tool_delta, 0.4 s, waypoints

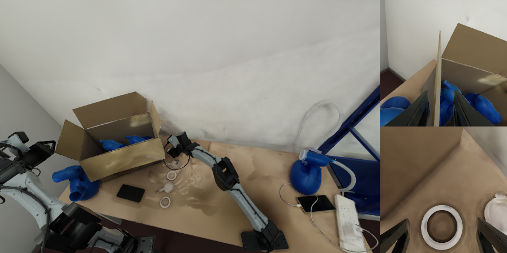R -159 837 590, -68 62 39, 50 1 87, 77. L -618 476 368, -20 36 91, 85 -40 35, 30. Camera 880, -2 72 69, 100 3 0

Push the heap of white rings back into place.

R483499525500498500496 L500500500500500500501
